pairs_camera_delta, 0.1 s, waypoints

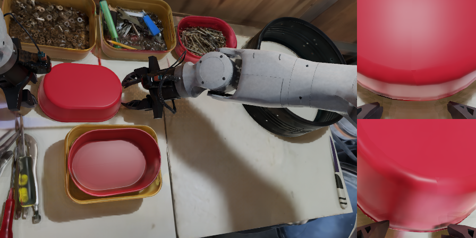R -130 -63 765, -88 13 45, -9 -99 11, 43. L -325 -63 676, -4 29 96, 13 95 -28, 48. Camera 720, 41 -30 -86

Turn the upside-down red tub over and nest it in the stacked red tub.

R: position x=-8 y=-1 z=-3 rotation rx=+0.4 ry=-0.2 rz=-0.3 grip=+1 | L: position x=+8 y=+1 z=+4 rotation rx=+0.5 ry=+0.0 rz=-0.2 grip=-1
